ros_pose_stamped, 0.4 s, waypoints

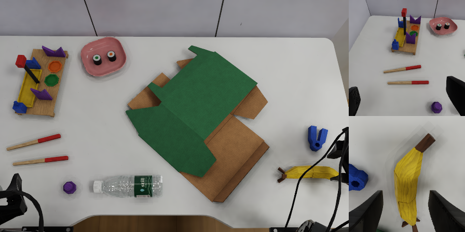R 187 -418 71, 0 16 -99, -100 6 1, 54. L 105 352 249, 82 18 -54, 21 -98 1, 106. Camera -5 2 856, 39 -1 -92, 0 -100 1
right_pose: {position: {x: 0.1867, y: -0.4183, z: 0.0706}, orientation: {x: -0.683, y: 0.726, z: 0.058, w: 0.056}}
right_gripper: {position: 0.0541}
left_pose: {position: {x: 0.1050, y: 0.3520, z: 0.2487}, orientation: {x: -0.872, y: -0.096, z: -0.478, w: 0.048}}
left_gripper: {position: 0.1064}

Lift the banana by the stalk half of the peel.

right_pose: {position: {x: 0.1861, y: -0.4105, z: 0.0178}, orientation: {x: -0.684, y: 0.725, z: 0.059, w: 0.056}}
right_gripper: {position: 0.0530}
